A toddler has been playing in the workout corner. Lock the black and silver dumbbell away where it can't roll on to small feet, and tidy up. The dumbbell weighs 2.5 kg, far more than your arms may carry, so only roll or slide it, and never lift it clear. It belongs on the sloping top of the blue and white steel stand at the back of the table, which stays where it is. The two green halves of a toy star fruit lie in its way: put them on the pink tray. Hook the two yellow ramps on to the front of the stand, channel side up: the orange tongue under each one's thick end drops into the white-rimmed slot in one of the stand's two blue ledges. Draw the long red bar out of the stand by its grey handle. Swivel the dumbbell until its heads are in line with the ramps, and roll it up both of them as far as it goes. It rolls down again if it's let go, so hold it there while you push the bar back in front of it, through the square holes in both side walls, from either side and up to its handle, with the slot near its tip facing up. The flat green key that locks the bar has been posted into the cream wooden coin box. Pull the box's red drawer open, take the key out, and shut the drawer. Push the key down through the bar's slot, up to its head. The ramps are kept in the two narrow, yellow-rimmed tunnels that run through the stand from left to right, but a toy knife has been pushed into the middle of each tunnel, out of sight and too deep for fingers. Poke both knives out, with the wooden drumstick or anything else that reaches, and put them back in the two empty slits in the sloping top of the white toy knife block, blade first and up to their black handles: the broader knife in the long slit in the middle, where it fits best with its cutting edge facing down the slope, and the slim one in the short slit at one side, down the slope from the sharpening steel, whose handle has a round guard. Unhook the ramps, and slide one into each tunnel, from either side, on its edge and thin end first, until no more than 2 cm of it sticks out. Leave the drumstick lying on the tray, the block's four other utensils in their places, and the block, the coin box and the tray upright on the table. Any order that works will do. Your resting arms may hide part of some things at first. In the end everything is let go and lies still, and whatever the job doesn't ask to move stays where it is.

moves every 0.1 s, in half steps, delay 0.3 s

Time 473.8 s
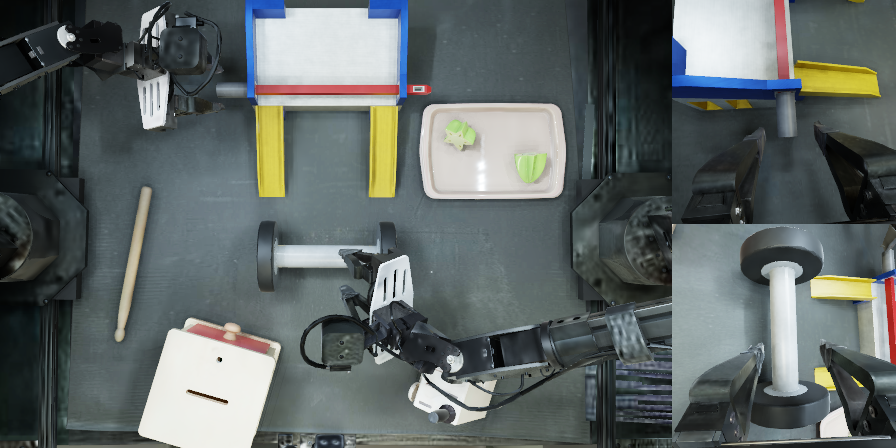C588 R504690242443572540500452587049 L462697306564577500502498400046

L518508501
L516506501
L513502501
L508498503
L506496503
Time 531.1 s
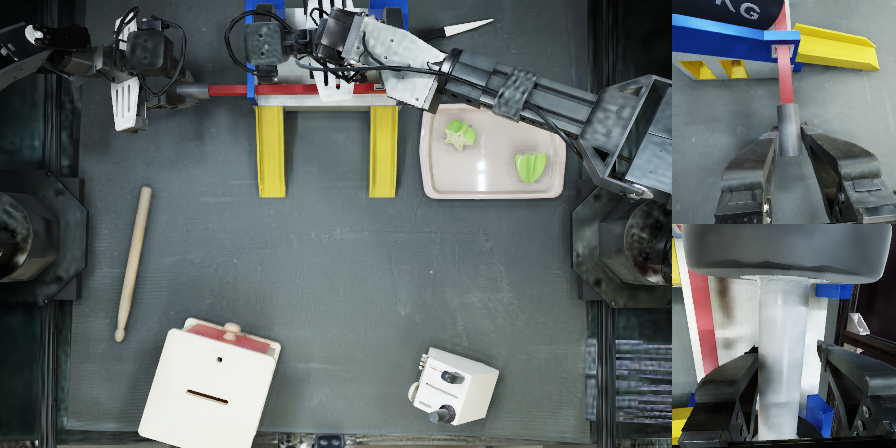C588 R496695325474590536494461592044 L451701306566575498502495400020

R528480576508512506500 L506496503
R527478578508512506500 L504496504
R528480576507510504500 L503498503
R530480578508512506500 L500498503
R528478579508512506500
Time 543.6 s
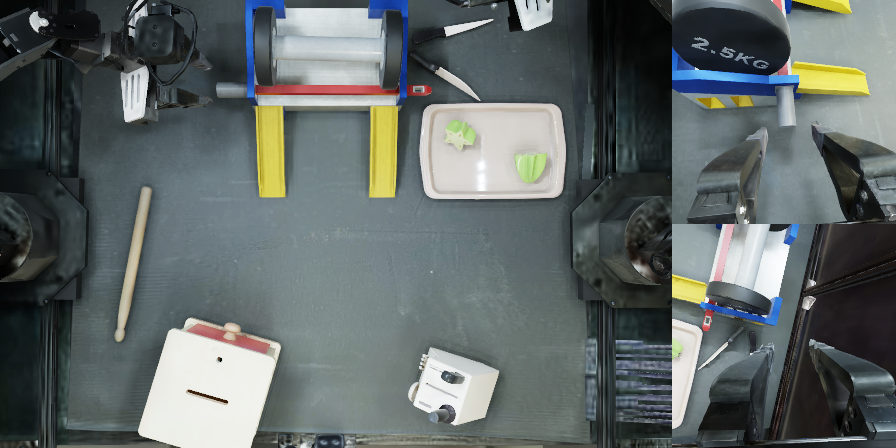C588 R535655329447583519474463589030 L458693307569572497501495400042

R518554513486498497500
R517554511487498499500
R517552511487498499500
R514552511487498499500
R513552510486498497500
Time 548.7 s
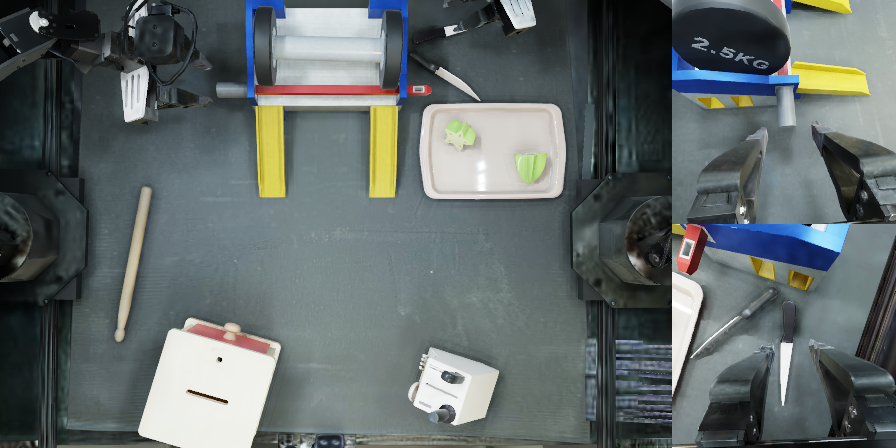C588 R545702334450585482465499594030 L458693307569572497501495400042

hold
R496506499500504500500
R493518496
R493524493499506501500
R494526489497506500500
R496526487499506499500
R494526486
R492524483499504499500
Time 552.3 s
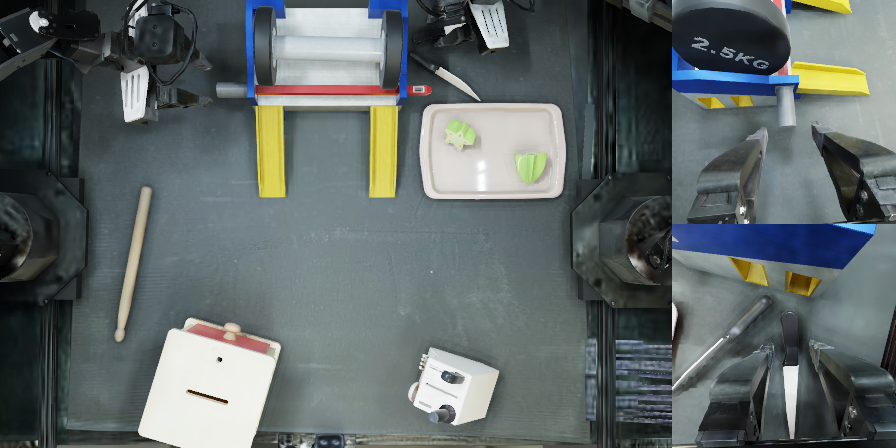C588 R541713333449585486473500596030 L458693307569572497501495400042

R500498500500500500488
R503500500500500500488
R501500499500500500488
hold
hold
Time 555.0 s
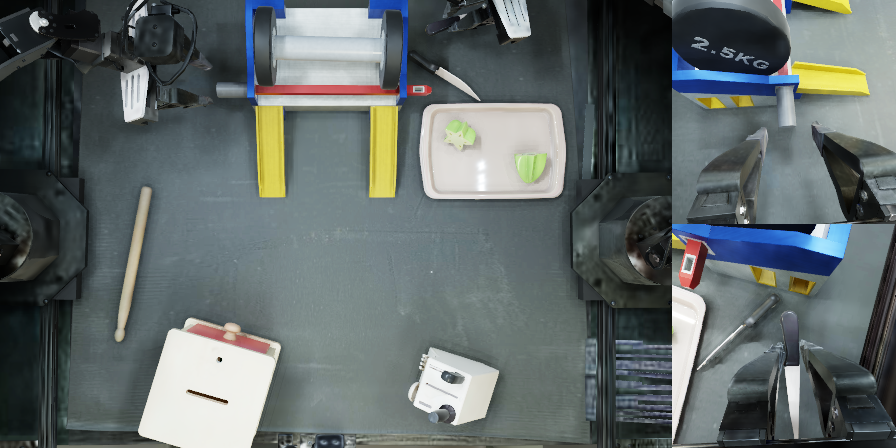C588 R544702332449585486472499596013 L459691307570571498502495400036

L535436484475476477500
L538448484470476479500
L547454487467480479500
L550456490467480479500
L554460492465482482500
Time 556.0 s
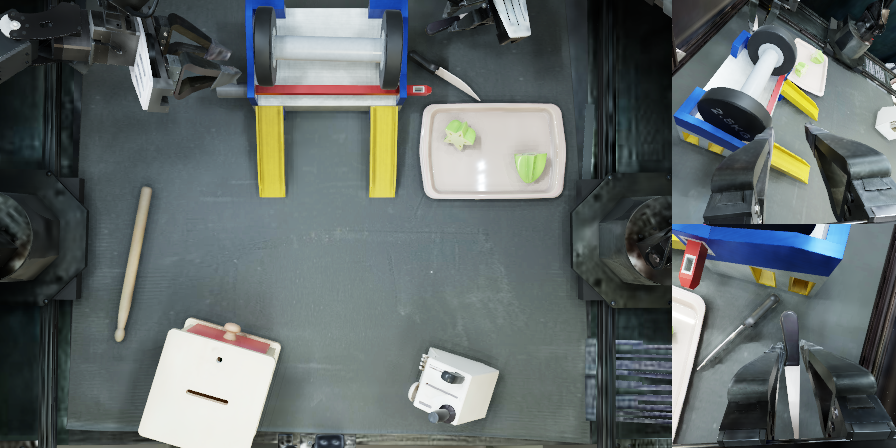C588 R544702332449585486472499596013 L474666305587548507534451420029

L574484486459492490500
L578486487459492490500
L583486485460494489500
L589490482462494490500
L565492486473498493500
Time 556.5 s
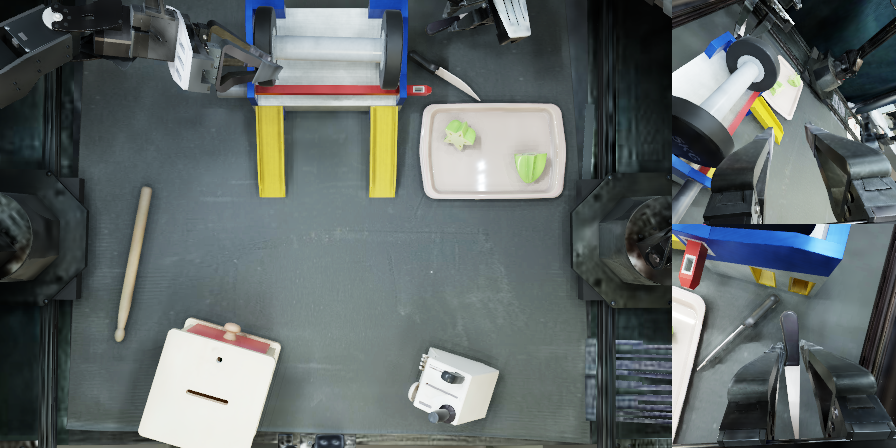C588 R544702332449585486472499596013 L487662304591542502536425444029

L568492486477500494500
L576492486477500494500
L581492482476502493500
L557494480484502496500
L548490486492504494500
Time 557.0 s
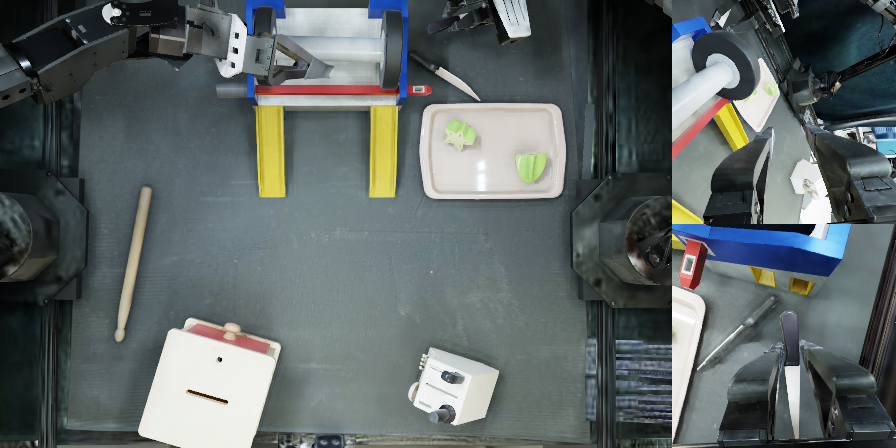C588 R544702332449585486472499596013 L502662302593537497533412466029

L547494487493504496500
L547492487493504496500
L541492484496504496500
L535494487497504497500
L530490487
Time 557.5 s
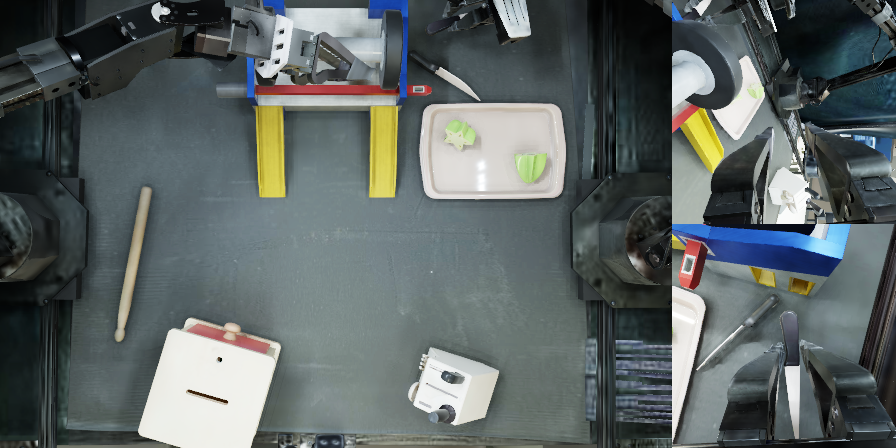C588 R544702332449585486472499596013 L513662301594534493531408476029

L527492487497504497500
L525490489
L525492486
L525492486499504496500
L518490487
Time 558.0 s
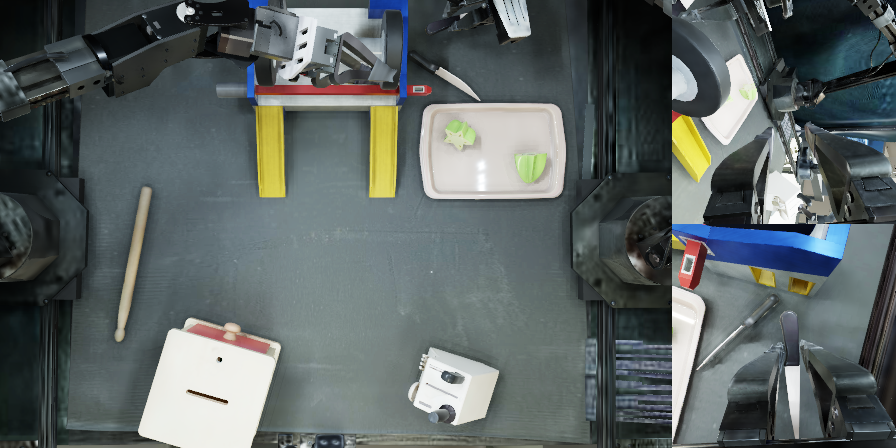C588 R544702332449585486472499596013 L518662300594532492530407479029

L513492487
L508490492
L507490487
L506492489
L507490487
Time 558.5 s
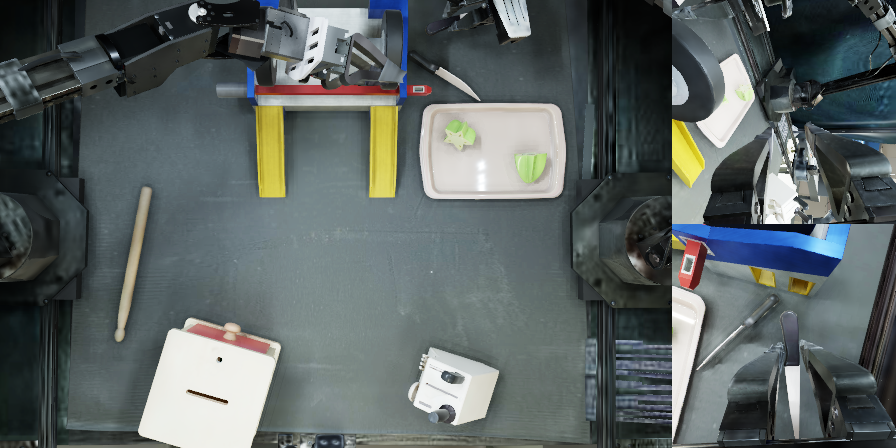C588 R544702332449585486472499596013 L520661300595531491529406481029

L506492492
L504492493
hold
hold
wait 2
R500452497
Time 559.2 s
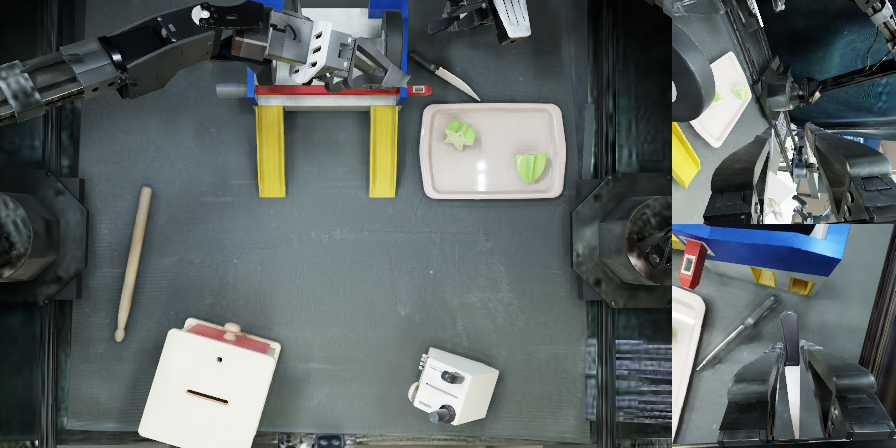C588 R544702332448585486472499596013 L521661298595531490528406479029

R501406499
R501372499
R504368499
R506416500
R504462501
R504494504
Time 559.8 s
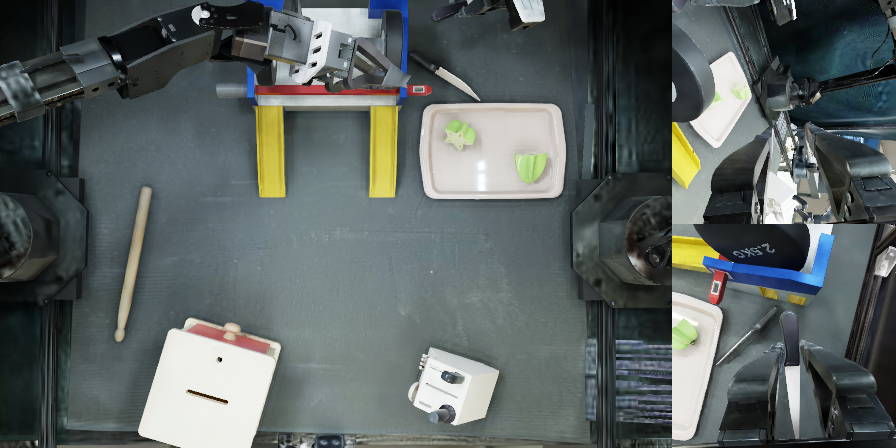C588 R544683332448584486472500596013 L521661298595530490528406479029

R503502503
R503502503
R503502503
R503500503
hold
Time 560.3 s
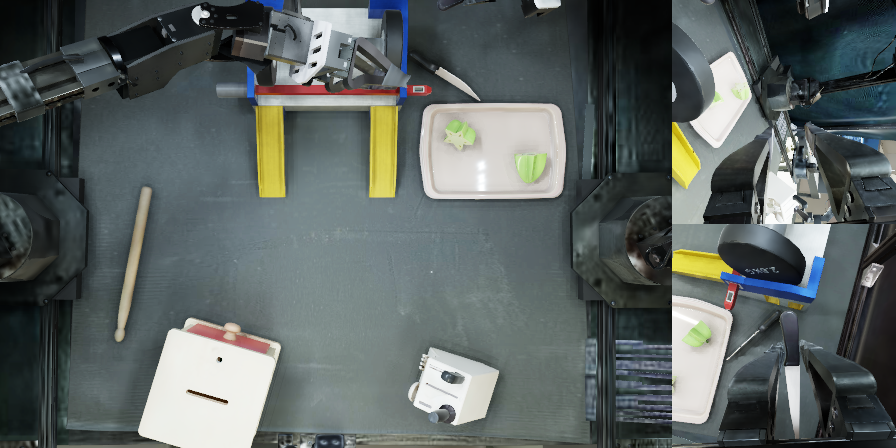C588 R544678332448584486472499596013 L521661298595530490528406479029

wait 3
R497496497501502499490
R489482486504508499490
R479462467510514499490
R465442442513518501490
R458430421516522504490
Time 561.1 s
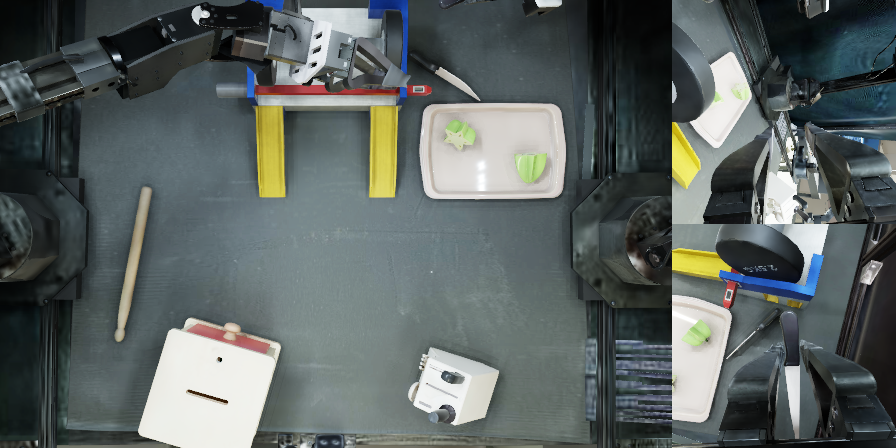C588 R544677333449585488475499597013 L521661298595530490528406479029

R458418409517524511490
R465414402517526517490
R473414400516528524490
R483420401513526530490
R490430408508520531490
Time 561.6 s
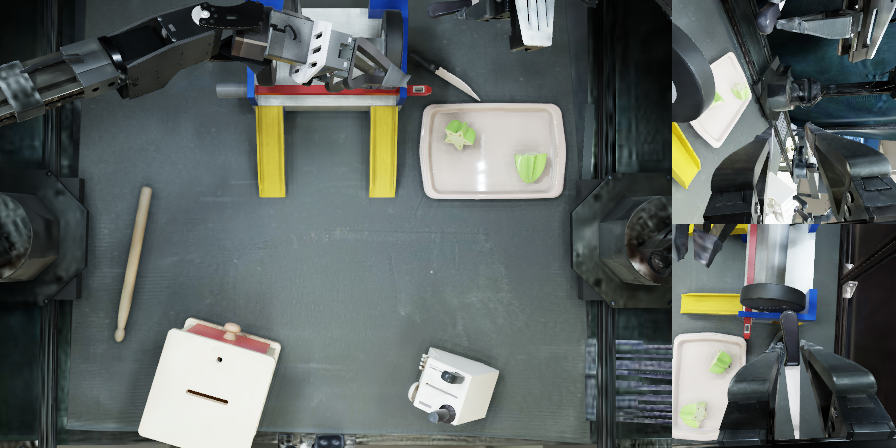C588 R536658318443582509496487599013 L521661298595530490528406479029

R494442421506516528490
R497462438503512523490
R499482459500506514490
R497502480
R497516494
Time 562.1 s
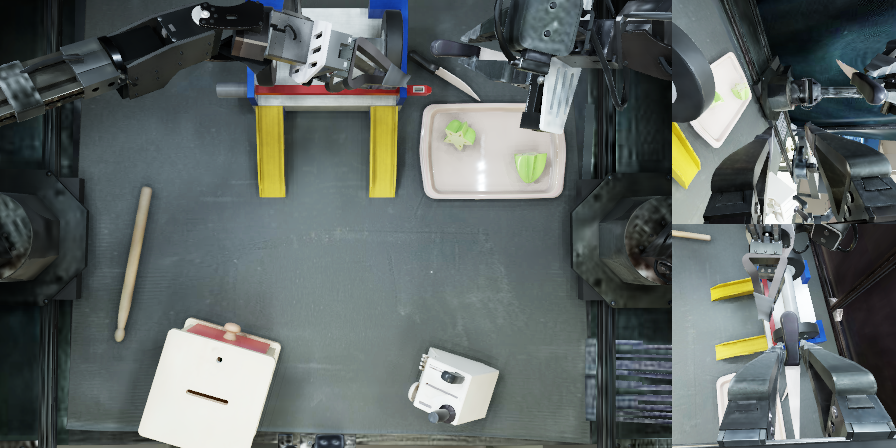C588 R535639299428565525517482597013 L521661298595530490528406479029

R494520500
R493520499
R494520500
R493520499
R493518499
R496512499
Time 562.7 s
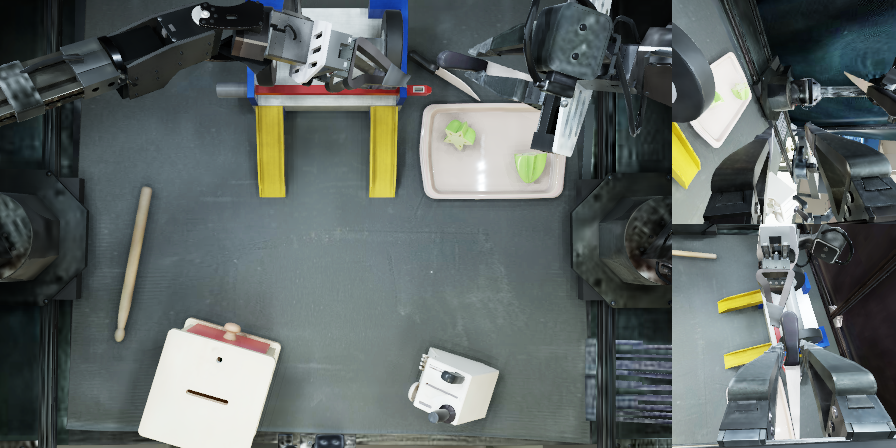C588 R535637297426562526519482596013 L521661298595530490528406479029

R497506500
R500506500
hold
hold
hold
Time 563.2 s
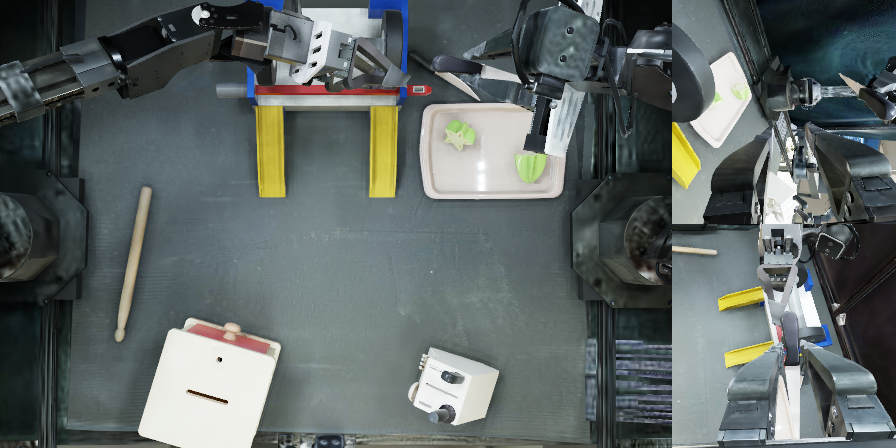C588 R534639297427563526519482597013 L521661298595530490528406479029

hold
R500512500
R500522500
R500530500
R499532499
R497532500
R499528501
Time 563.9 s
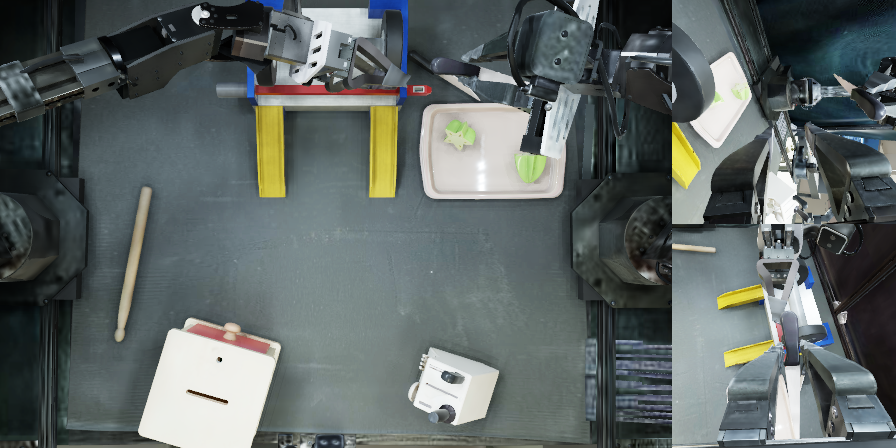C588 R535643297427563526519483597013 L521661298595530490528406479029

R500528500
R499530499
R497532500
R499530499
R499528499
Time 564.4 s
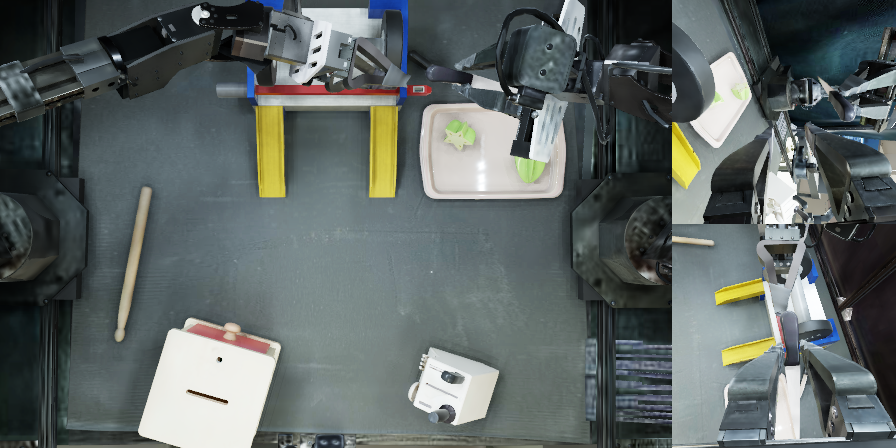C588 R534649297427563526519483597013 L521661298595530490528406479029

R500524500
R499520499
R500518500
R499516499
R500516500
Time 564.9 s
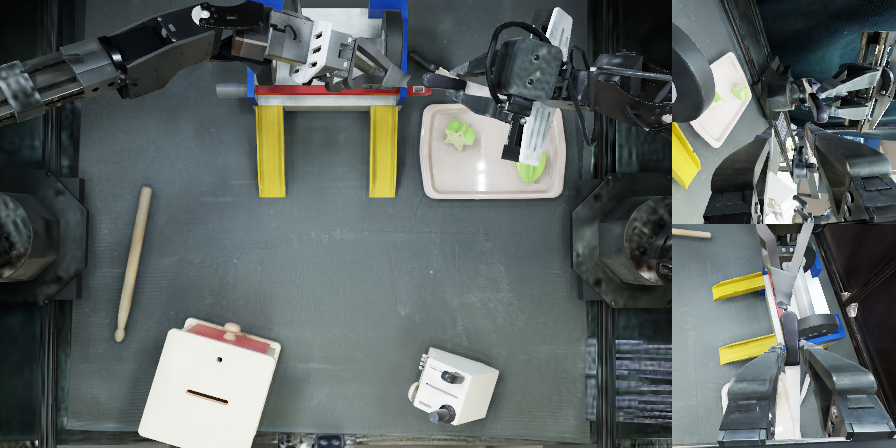C588 R534655297427563526519483597013 L521661298595530490528406479029

R499516499
R499514499
R500512500
R499510499
R499510499
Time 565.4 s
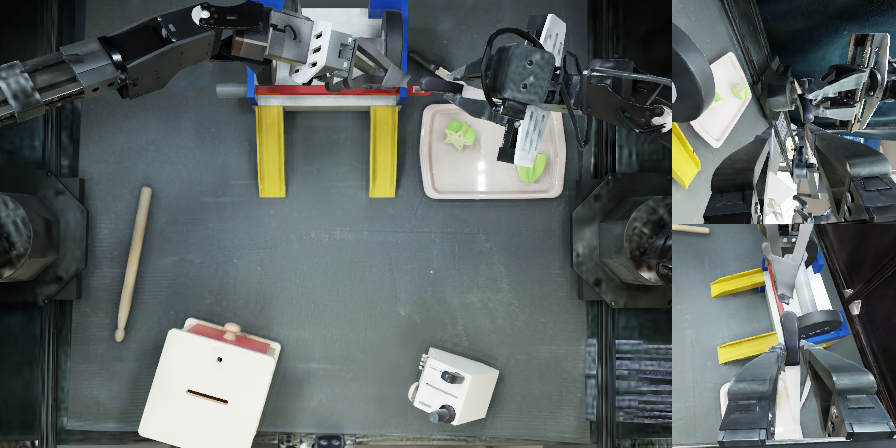C588 R534659297427563526519483597013 L521661298595530490528406479029

R500512500
R500510500
R500508500
R500512500
R500508500
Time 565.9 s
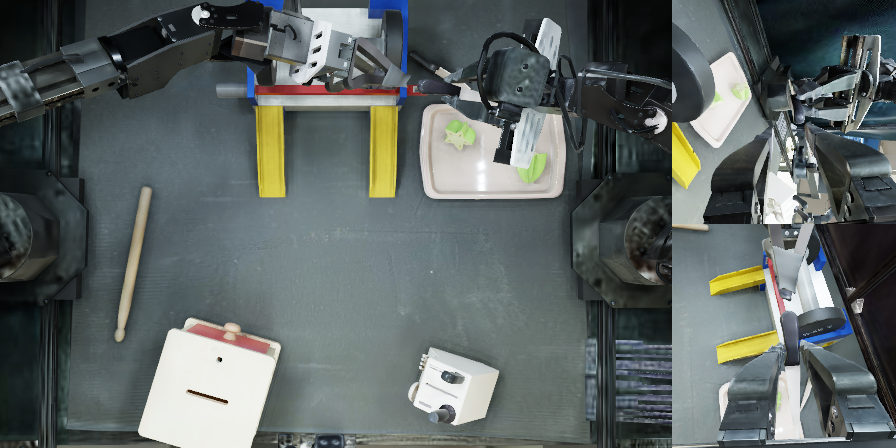C588 R534661297427563526519483597013 L521661298595530490528406479029

R501510499
R500510497
R499510499
R499508499
R500504500
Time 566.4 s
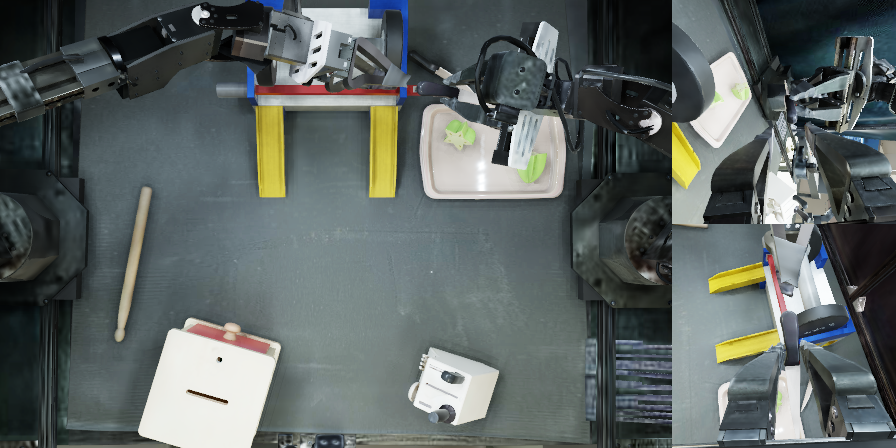C588 R534663297427563526519483597013 L521661298595530490528406479029

hold
hold
hold
hold
hold
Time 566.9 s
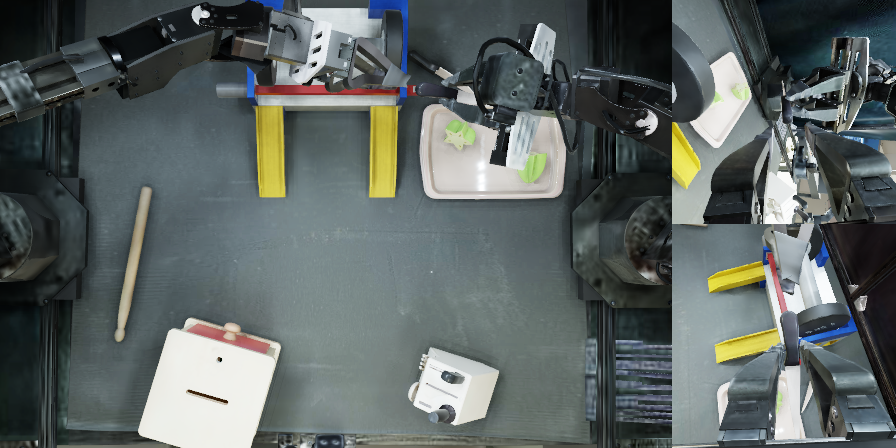C588 R534664297427563526519483597013 L521661298595530490528406479029

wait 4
L514504497
L525510492
L534514489500498500500
L533516490
L523514492
L518512499
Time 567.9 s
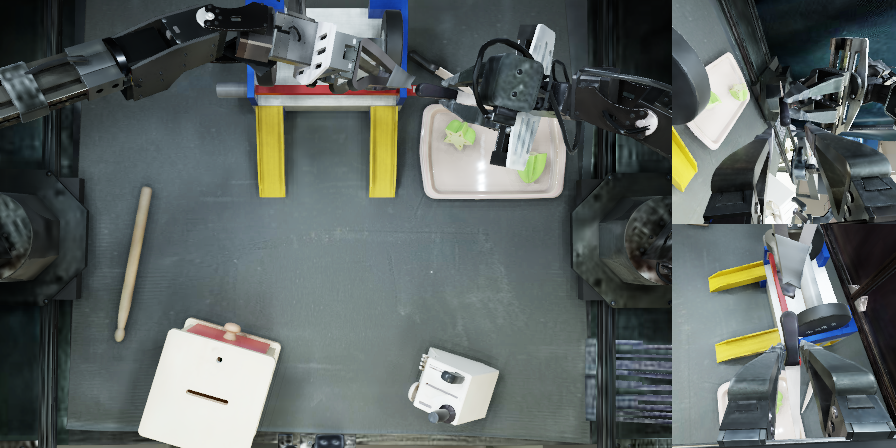C588 R534664297427563525518483597013 L524661297595530490528406479029

L518512501
L521512501
L521512499
L523510497
L516510499
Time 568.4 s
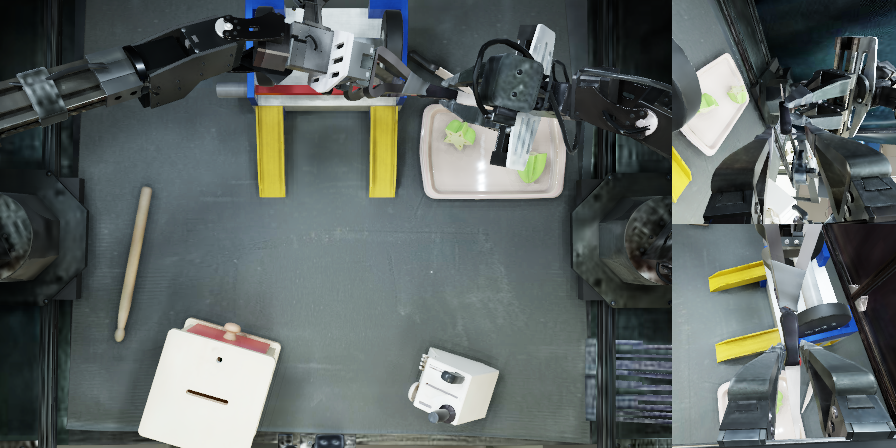C588 R534664296427563525518483597013 L528662296595530491528406480029

L511510500
L506508500
L504506501
L506506500
L506506497
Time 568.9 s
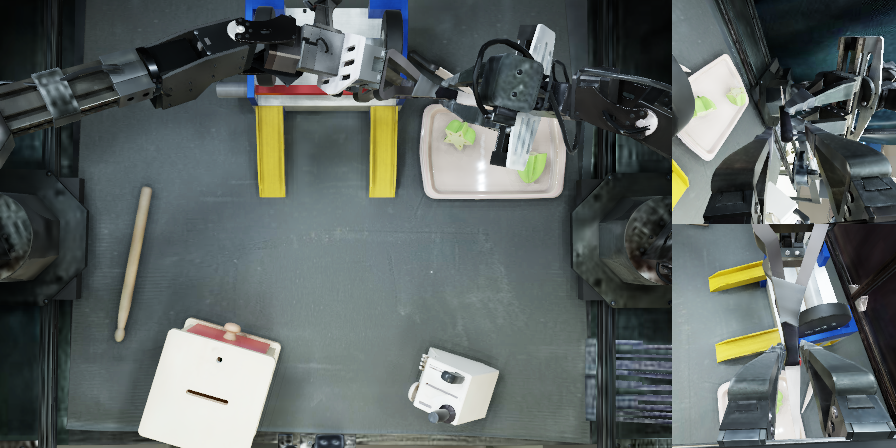C588 R534664296427563525518483597013 L530663296595530491528406479029

L503506500
hold
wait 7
L500500500500500500471
L500500500500500500471
L500500500500500500485
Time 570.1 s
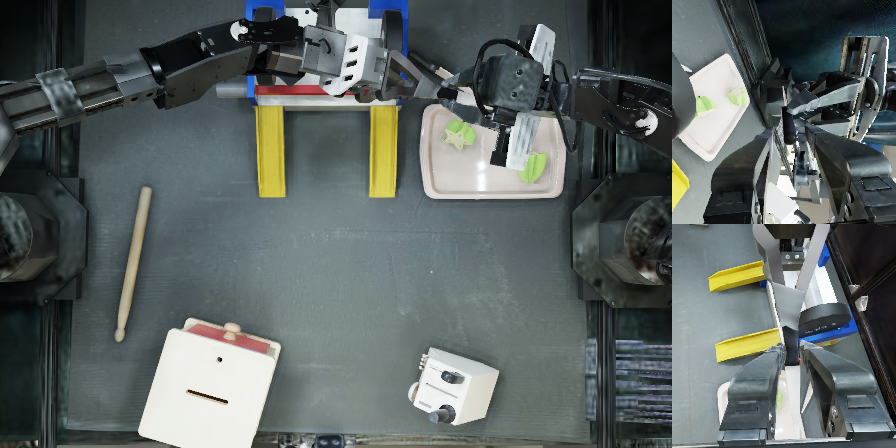C588 R534664296427563525518483597013 L531664296595530491528406479029

L500500500500500500490
L500498500500500500490
L500498500500500500490
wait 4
R500500500500500500517
R500500500500500500517
R499500499500498500513
hold
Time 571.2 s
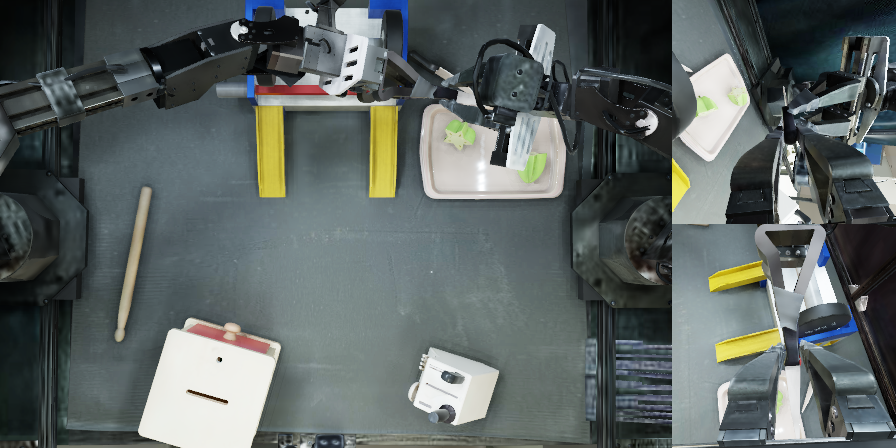C588 R534664296427563525518483597015 L531664296595531491528406479011

hold
hold
hold
hold
hold
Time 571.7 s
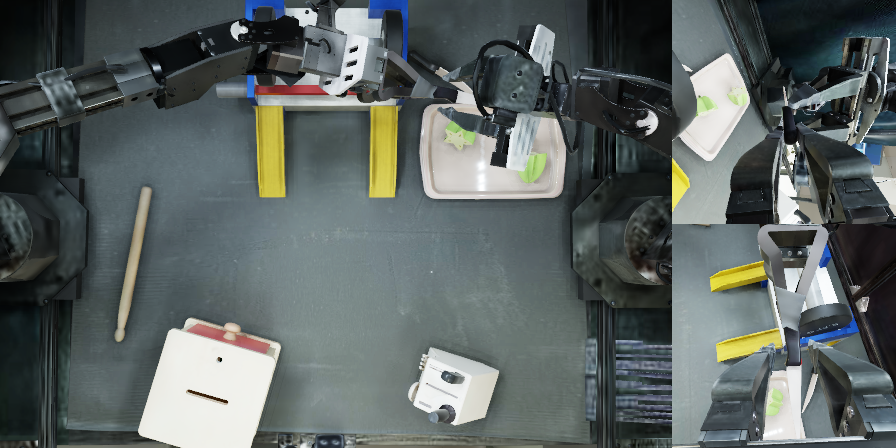C588 R534665296427563525518483597028 L531664296595531491528406479011

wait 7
L475514506
L449528506503504500490
L435532511
L449504489507510501490
L469480452511518503490
L483472435514522503490
L487474419516528504490
L489478412518530507490
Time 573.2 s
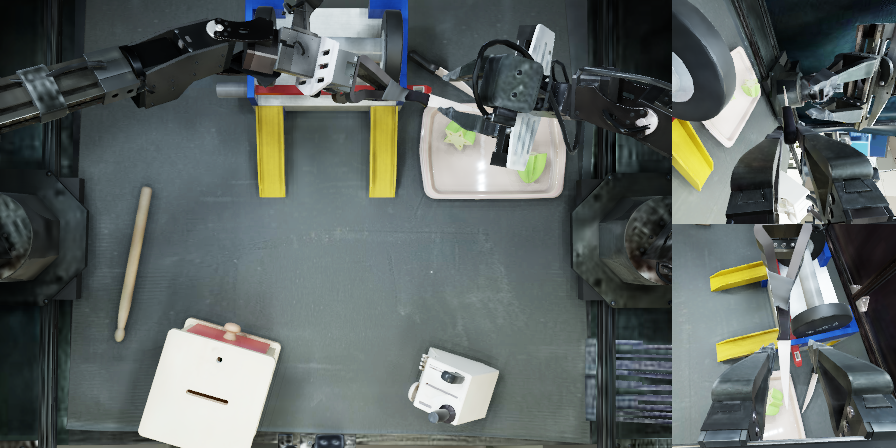C588 R534665296427563525518483597028 L522667295594532487528408473010

L490484434516524507490
L493480431518524507490
L492478426521528507490
L496476442517522503490
L496478436520524503490
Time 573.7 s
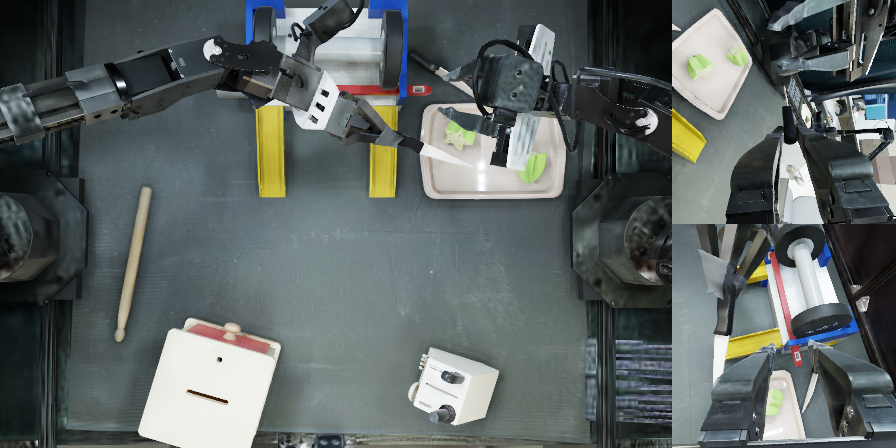C588 R534665296427563525518483597028 L520664280588540474527413458010

L494482432524526504490
L492478421528530506490
L492478409530532507490
L492480412533530507490
L492482415534530506490
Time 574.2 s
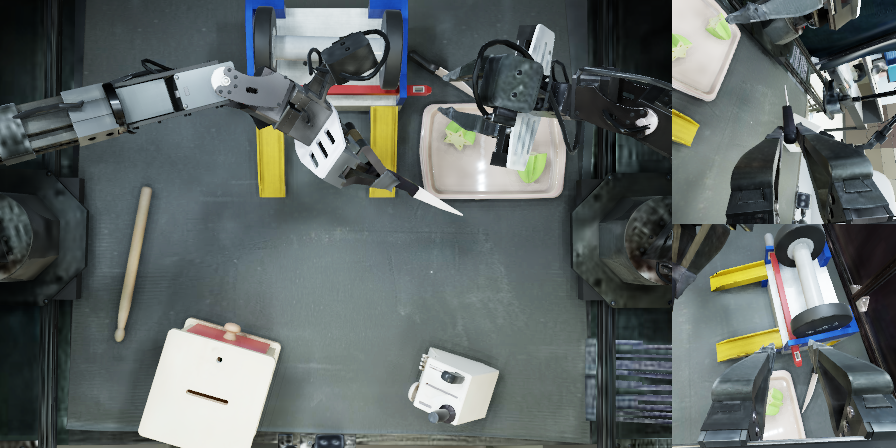C588 R534665296427563525518483597028 L519662265579550464522423440010

L492482418534528503490
L493484419534528503490
L493484419535526501490
L493484417537526500490
L493484419538524499490
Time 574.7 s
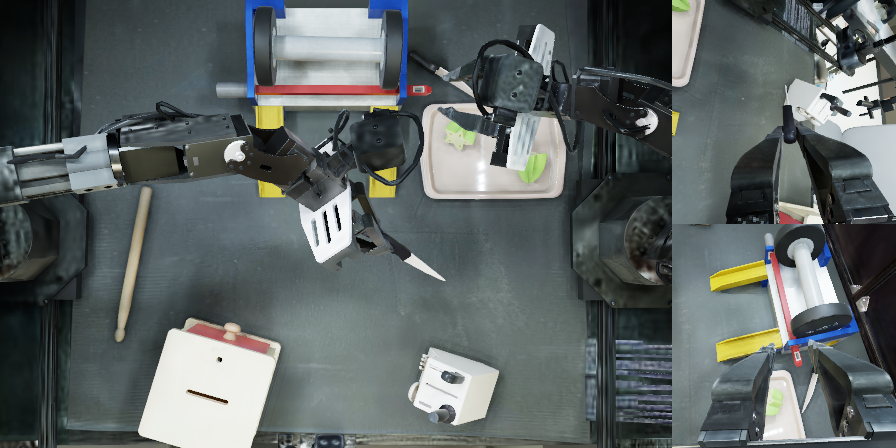C588 R534665296427563525518483597028 L517660247566564461510441420010

L493482417537524497490
L493484417537524497490
L493488417537524494490
L499492445525514494490
L500498446524514496490
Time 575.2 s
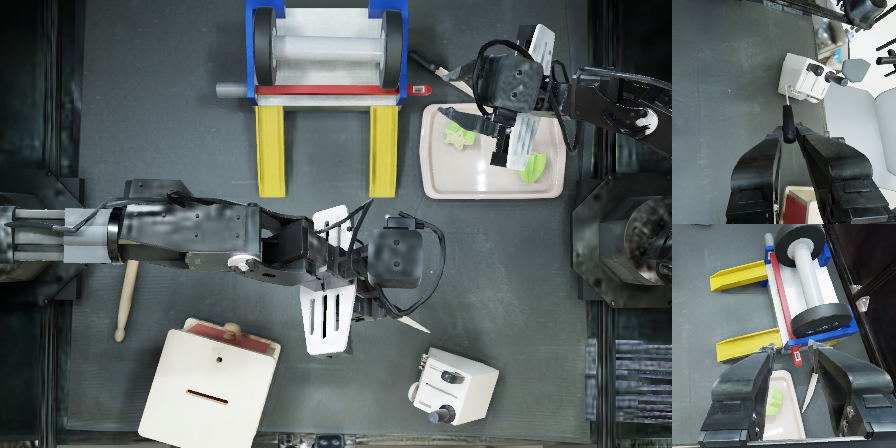C588 R534665296427563525518483597028 L515659228558575468493465406010

L500502441527514496490
L500504446524512496490
L499504442520512494490
L503504449518510493490
L504504456517508494490
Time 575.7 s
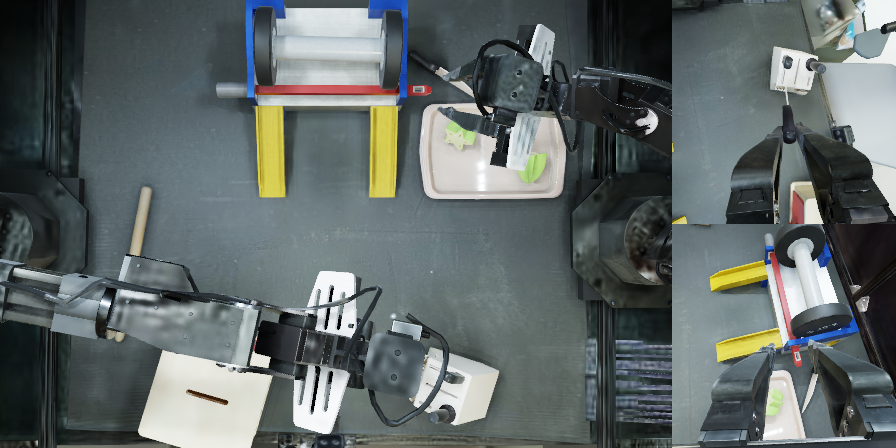C588 R534664296427563525518483597028 L513657215557579476480485403010

L501502456514508494490
L503502466510506496490
L507508476508504497490
L513512484
L513514487
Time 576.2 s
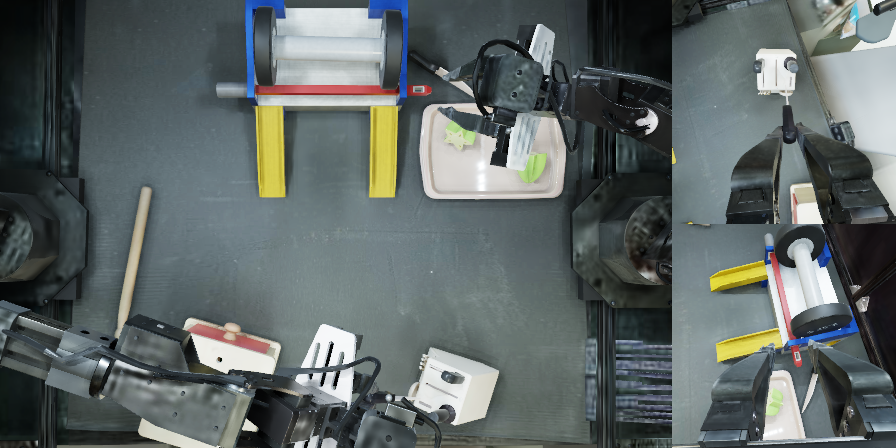C588 R534664296427563525518483597028 L513658206558579481473497404010

L511514486503500497490
L511514486
L511512483
L508510486
L508504492
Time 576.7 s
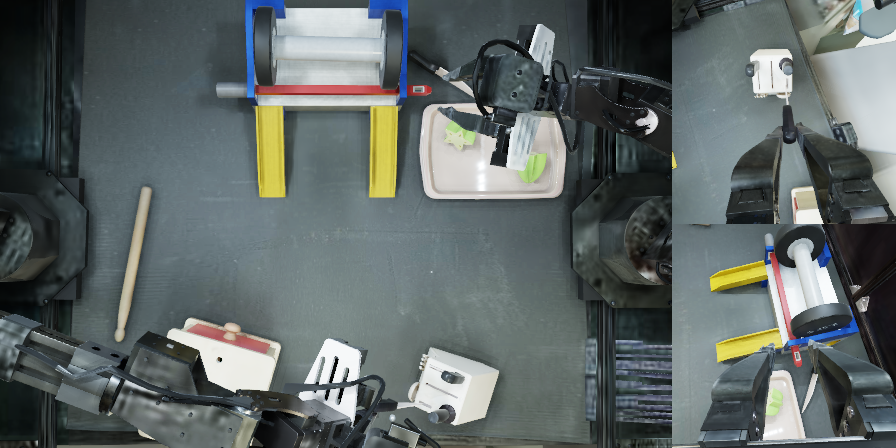C588 R534664296427563525518483597028 L514660203559579484472501404010

L507502493
L507498493
L506500494
L507500496
L504500496
L503498497
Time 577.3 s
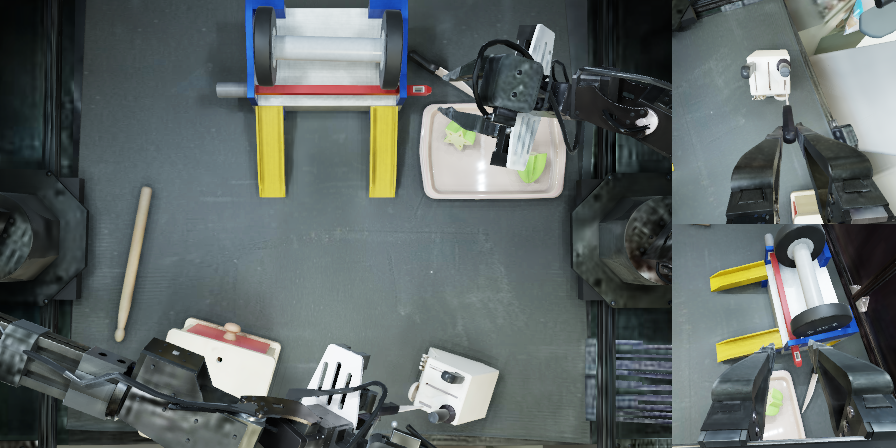C588 R534664296427563525518483597028 L515661202559579484472501404010

hold
hold
hold
L500506500503502500490
L503512500504502501490
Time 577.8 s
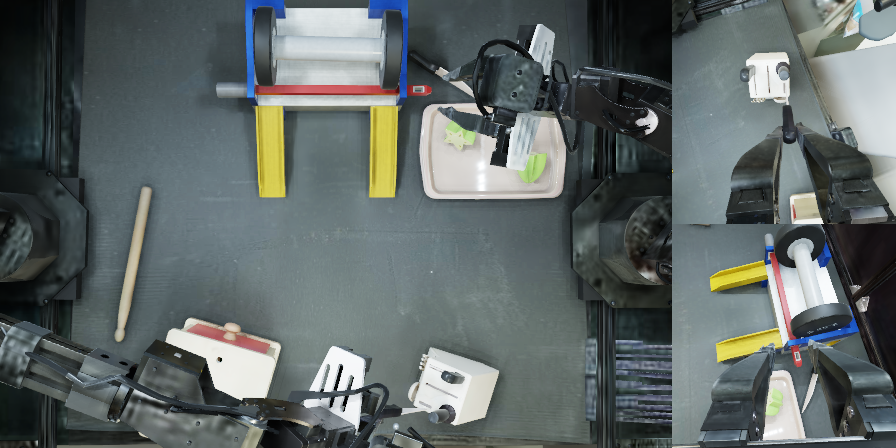C588 R534664296427563525518483597028 L516661202559579484472501404010

L500514500506502503490
L500512500
L499516499506502503490
L500514500506502503490
L499510499
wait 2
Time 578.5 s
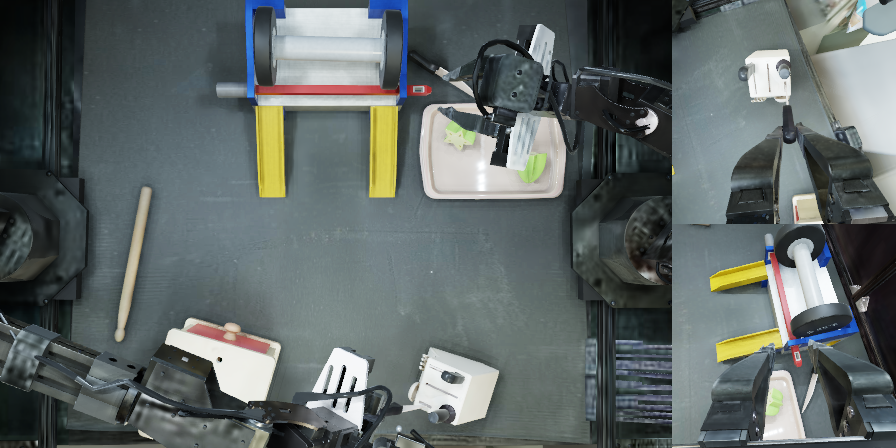C588 R534664296427563525518483597028 L516664202558580486471504404010

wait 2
L500504500
L501506501
L503506500
L506504500
L506506500
L507504499
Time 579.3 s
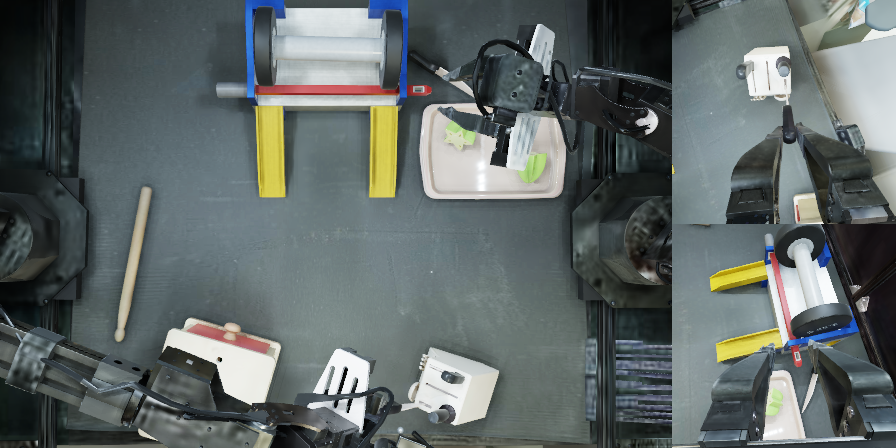C588 R534664296427563525518483597028 L516665201557581486471504404010

L510508499
L510510499
L513510499
L511510500
L511510500
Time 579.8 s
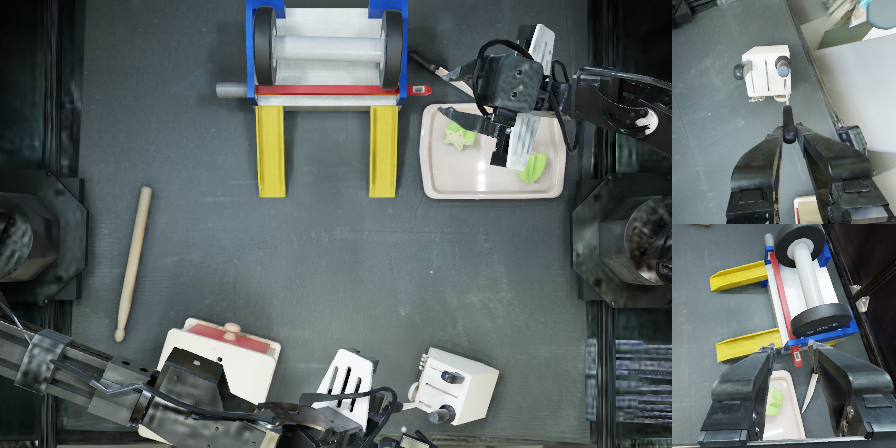C588 R534664296427563525518483597028 L517668201557581486471504404010

L513510499
L514510500
L511512500
L513510501
L513510499
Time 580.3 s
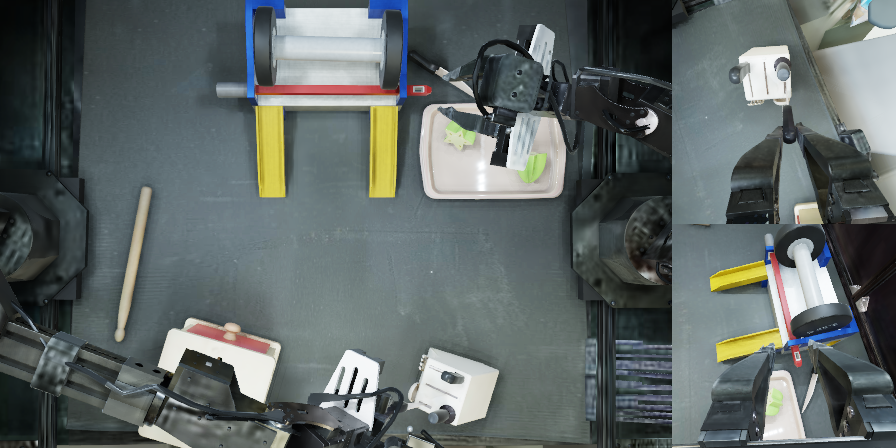C588 R534664296427563525518483597028 L519671200557581486471505405010

L511512500
L511510500
L511514500
L511512500
L513512501
